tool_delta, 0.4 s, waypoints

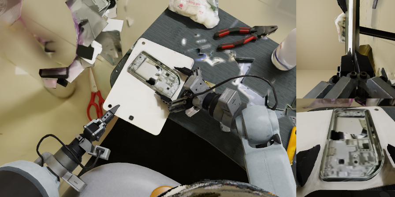R 50 927 323, -74 41 54, 59 0 81, 92. L -89 938 242, 67 0 74, 0 100 0, 3. Camera 940, 0 96 28, 100 0 0

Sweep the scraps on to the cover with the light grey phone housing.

R497500501500500500496 L500500500500500500497
